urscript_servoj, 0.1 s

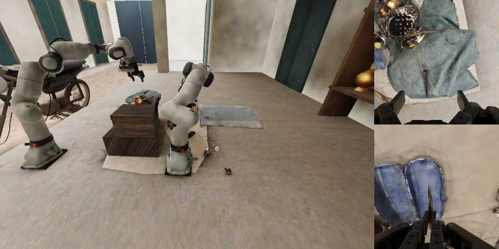R joints -34 44 36 -97 -21 103 20, 532 -493 53, -47 6 -88, -16 -99 1, 9. L joints -31 27 -24 -69 22 108 140, 537 -60 415, 29 -8 -95, 26 97 0, 88. Camera -814 -565 745, 87 5 -49, 5 -100 0
servoj([-0.5957, 0.7708, 0.6315, -1.6986, -0.3613, 1.8057, 0.3496]) # right
rq_move(230) # right
servoj([-0.5371, 0.4722, -0.4136, -1.2005, 0.3845, 1.8882, 2.4448]) # left
rq_move(0) # left

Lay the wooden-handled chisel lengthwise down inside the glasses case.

servoj([-0.5749, 0.8075, 0.6164, -1.6742, -0.3808, 1.8136, 0.3193]) # right
rq_move(255) # right
